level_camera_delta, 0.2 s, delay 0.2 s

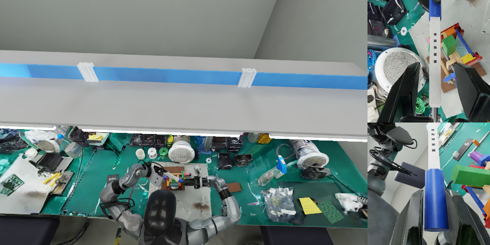R 15 862 281, -100 7 0, 5 81 58, 19. L -89 806 302, 66 74 15, -45 54 -71, 35. Camera 1090, 2 76 64, 100 -2 0

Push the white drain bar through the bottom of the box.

R500497501501500500481 L500499500500500500501
